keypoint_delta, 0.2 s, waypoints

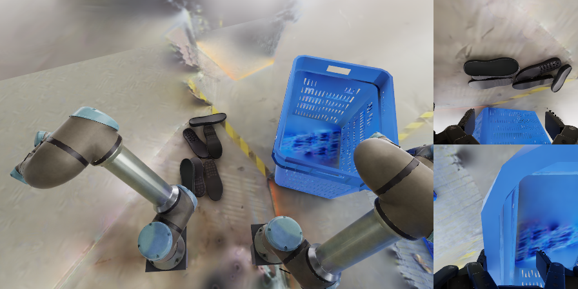R 797 985 501, 12 93 36, -95 0 31, 63. L -521 1040 586, 70 69 19, -14 -12 98, 87. Camera 1458, -1 85 52, 100 1 0

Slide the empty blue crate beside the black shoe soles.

R472504497496500498506499500 L500500500499499505501501496
